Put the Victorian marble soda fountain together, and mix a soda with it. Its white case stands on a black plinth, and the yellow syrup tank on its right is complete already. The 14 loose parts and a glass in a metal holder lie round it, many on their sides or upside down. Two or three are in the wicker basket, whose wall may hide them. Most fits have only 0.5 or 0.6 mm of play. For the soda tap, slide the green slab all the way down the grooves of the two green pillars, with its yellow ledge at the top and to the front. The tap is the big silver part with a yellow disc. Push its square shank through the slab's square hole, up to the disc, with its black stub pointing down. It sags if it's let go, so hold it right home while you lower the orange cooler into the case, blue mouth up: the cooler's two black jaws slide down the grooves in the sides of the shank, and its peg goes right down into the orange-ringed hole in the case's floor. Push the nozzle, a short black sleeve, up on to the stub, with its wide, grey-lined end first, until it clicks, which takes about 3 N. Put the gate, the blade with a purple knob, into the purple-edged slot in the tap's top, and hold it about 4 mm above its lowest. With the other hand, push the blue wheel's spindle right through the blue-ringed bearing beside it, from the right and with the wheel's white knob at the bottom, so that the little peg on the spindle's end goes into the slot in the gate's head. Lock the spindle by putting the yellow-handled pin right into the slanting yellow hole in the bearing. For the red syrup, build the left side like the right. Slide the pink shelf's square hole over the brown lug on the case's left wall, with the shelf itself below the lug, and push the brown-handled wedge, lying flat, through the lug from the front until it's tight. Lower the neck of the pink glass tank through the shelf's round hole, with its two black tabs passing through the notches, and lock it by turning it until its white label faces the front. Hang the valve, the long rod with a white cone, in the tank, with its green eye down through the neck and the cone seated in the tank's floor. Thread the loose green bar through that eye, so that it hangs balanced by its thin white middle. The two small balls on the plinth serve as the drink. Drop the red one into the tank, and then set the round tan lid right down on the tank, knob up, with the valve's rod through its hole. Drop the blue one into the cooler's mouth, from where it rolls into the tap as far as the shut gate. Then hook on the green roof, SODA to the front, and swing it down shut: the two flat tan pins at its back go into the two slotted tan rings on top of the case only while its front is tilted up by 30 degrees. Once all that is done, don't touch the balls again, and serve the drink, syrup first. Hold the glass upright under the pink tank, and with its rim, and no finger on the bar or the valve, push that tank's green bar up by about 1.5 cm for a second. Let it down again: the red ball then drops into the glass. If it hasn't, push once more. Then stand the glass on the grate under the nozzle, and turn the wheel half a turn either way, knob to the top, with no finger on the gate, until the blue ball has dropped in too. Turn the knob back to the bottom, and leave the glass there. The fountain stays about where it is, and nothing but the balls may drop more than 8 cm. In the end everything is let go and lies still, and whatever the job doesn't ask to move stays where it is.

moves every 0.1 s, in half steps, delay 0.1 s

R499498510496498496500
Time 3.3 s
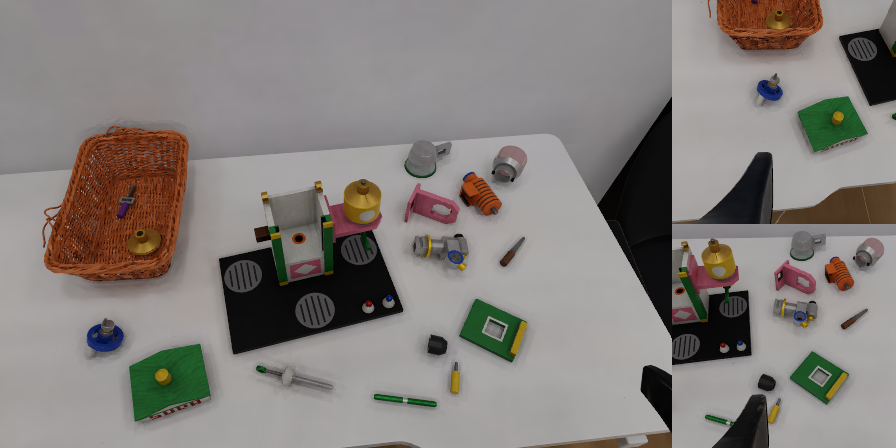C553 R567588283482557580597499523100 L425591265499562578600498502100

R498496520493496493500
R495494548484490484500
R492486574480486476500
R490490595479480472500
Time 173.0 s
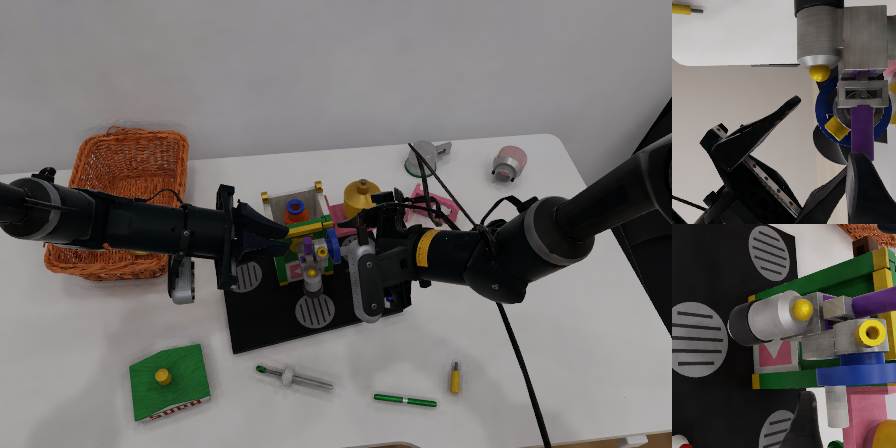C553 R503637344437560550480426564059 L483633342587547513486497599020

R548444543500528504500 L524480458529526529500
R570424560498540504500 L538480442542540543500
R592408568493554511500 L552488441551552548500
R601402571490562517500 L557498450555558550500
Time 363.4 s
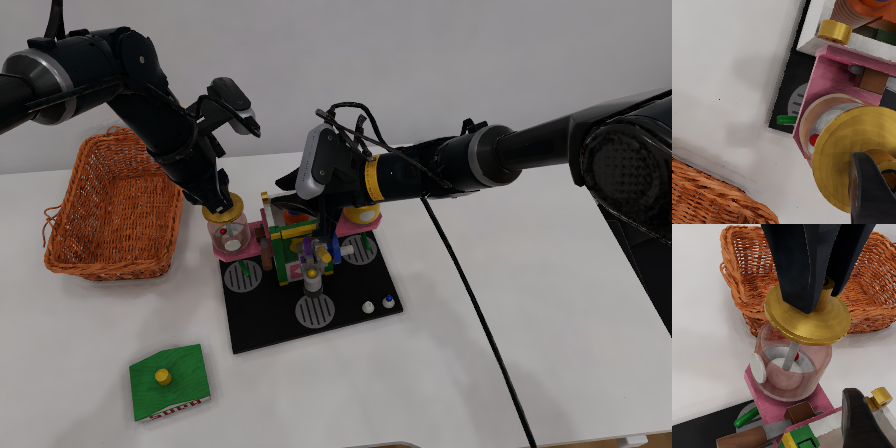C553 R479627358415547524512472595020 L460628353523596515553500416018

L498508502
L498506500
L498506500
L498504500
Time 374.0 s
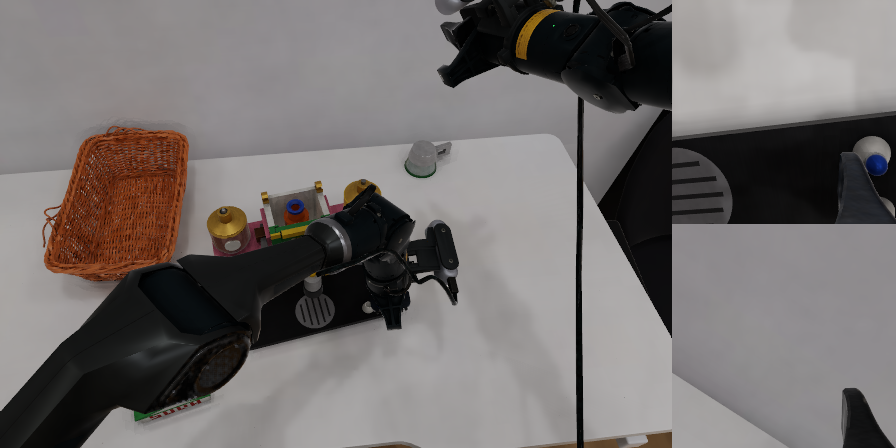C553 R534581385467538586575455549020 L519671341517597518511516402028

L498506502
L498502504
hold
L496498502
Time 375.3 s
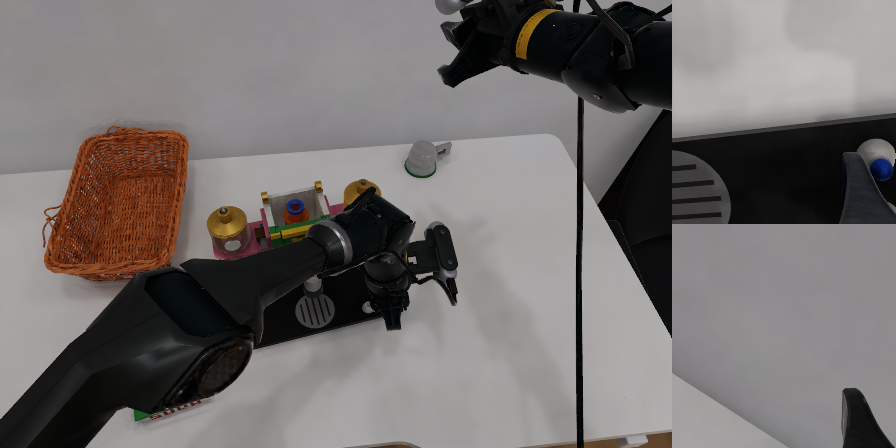C553 R534581385467538586575455549020 L519672342517597517511516402024

L500502498498500498495
L502502496500500498495
L502502498500500498495
L504500500500500498495
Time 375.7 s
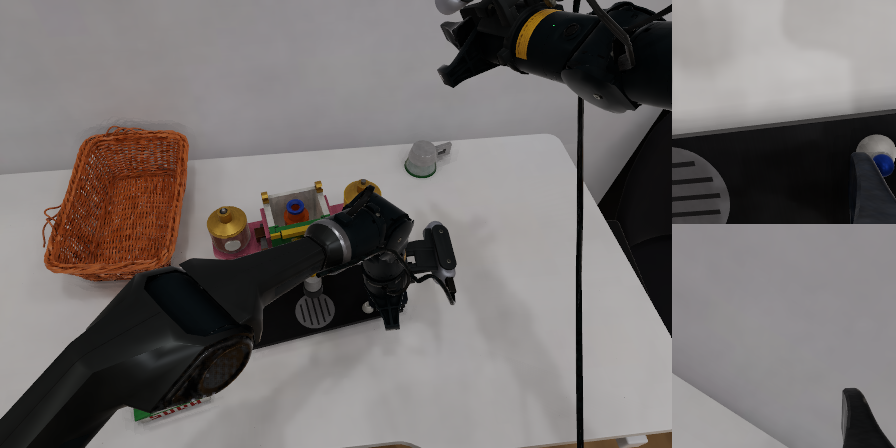C553 R534581385467538586575455549020 L518673341516597516511515402017

L506496503500500498495
L504496502502500498495
L502496502502500498495
L502498502502500500495
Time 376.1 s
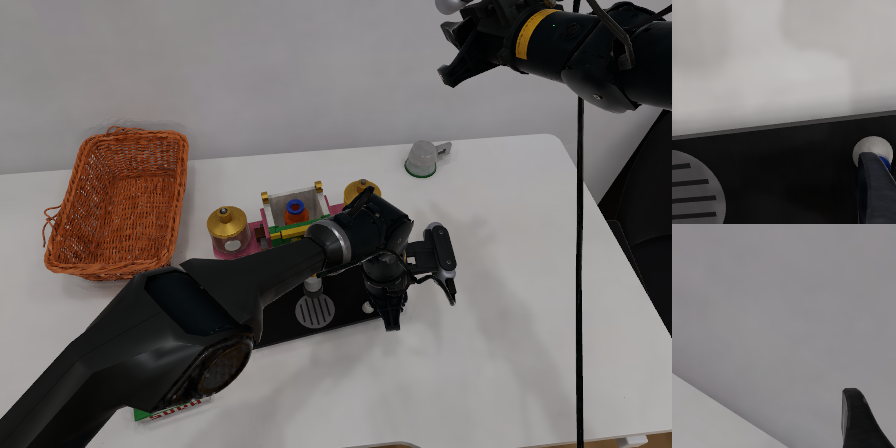C553 R534581385466538586575455549020 L518673341517597516511514402011

L502498504502500500495
L502496504502500500495
L502498504502500500495
L500500502500500500495
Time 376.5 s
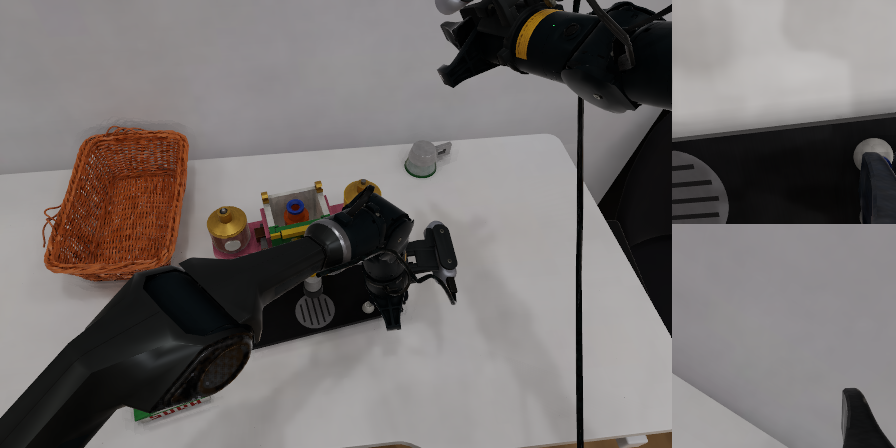C553 R534581385466538586575455549020 L519672341517597516511515402008

L498502500500500500495
L498502500500500502508
L498502498
L496504498
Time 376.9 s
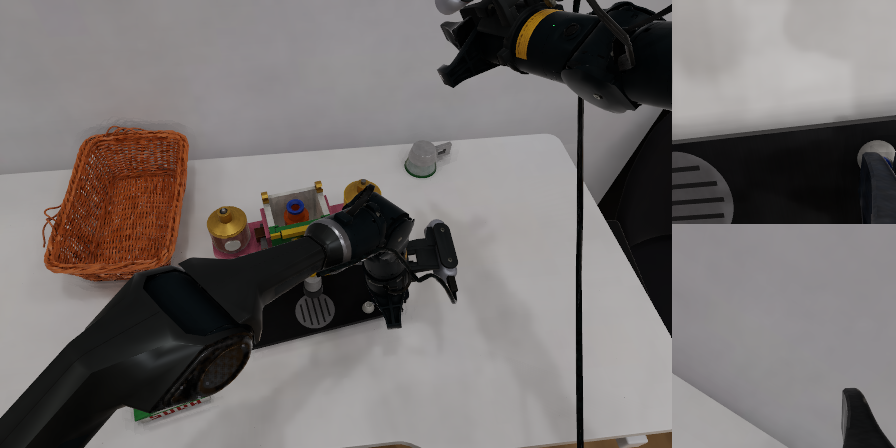C553 R534581385467538586575455549020 L519672342518597517511516402008

L496504496
L496504496
L496504496
L498502496
hold
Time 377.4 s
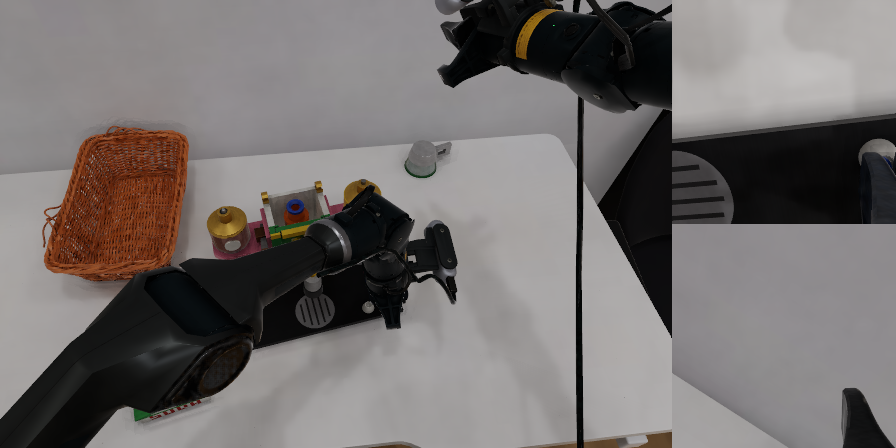C553 R534581385467538586575455549020 L519672342517597517511515402008

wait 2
L502498498
L502496498
L502492500
L502480498
L504468498
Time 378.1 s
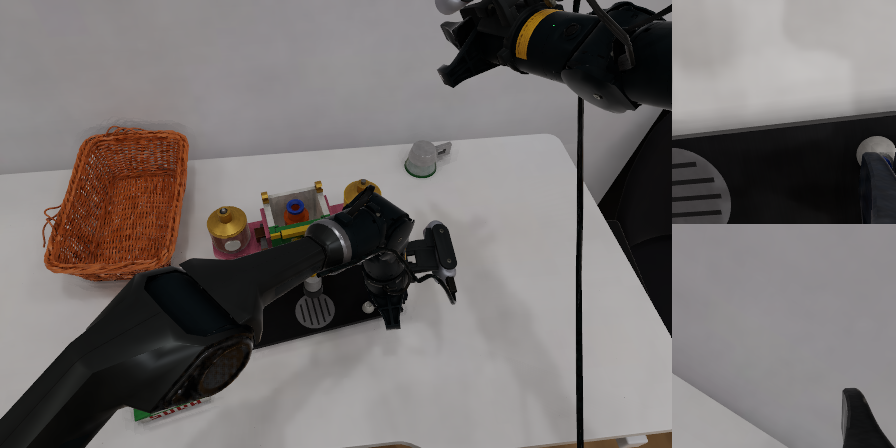C553 R534581385467538586575455549020 L518672342516597517511515402008

L504448498
L504432498
L504440498
L502454496
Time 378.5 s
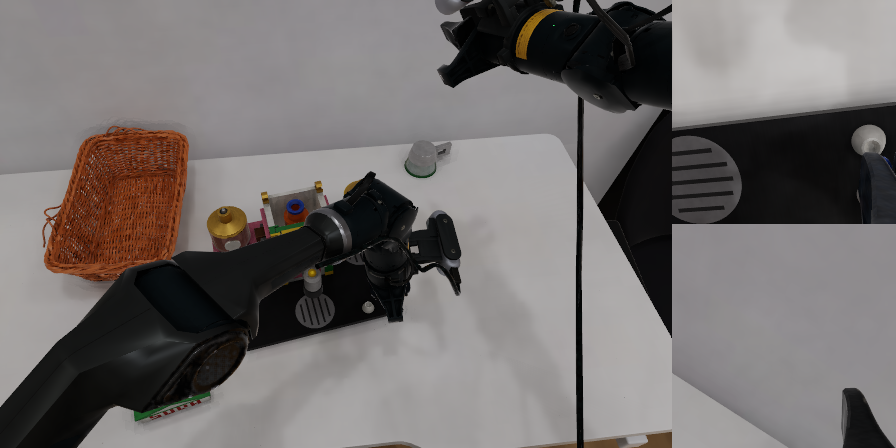C553 R534581385467538586575455549020 L519665342517597517512515402008

L498476496
L498488496
L500492496
L500494496
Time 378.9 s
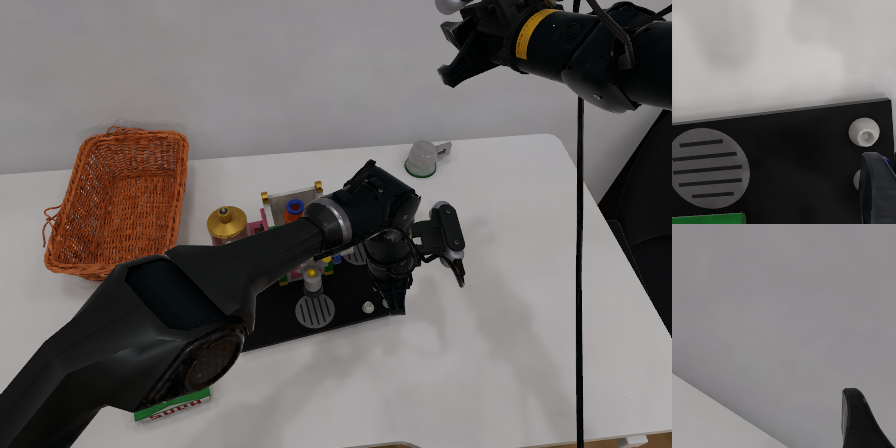C553 R534581385467538586575455549020 L519662342517597517512515402008

L500492498
L500492498
L500494498
L500496498
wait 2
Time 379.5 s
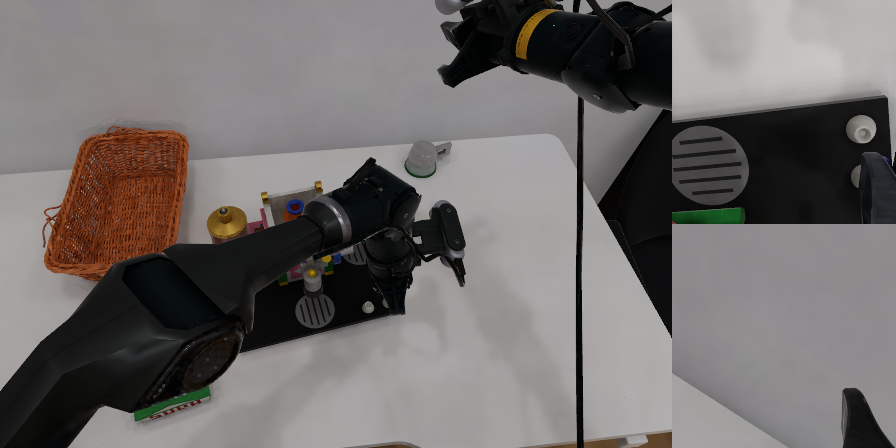C553 R534581385467538586575455549020 L519661341517597517511515402008

hold
hold
L497482506500494496500
L493464509501486494500
L479422526501468486500
